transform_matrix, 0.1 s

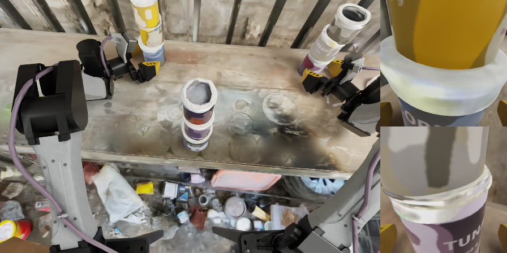R 500 -428 37, 91 42 -8, 41 -91 -7, 93. L 575 117 33, 50 -86 -9, -86 -51 9, 93. Camera 70 16 571, 41 -4 -91, -5 -100 2
right matrix: 0.105 0.411 0.905 0.500 -0.027 -0.909 0.416 -0.428 0.994 -0.068 -0.085 0.037; gripper: 0.093
left matrix: 0.118 -0.858 0.500 0.575 -0.033 -0.506 -0.862 0.117 0.992 0.085 -0.088 0.033; gripper: 0.093

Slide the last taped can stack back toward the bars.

right matrix: 0.135 0.380 0.915 0.466 0.015 -0.924 0.381 -0.446 0.991 -0.038 -0.131 0.050; gripper: 0.094
left matrix: 0.087 -0.846 0.526 0.564 -0.090 -0.533 -0.841 0.157 0.992 0.026 -0.123 0.053; gripper: 0.094
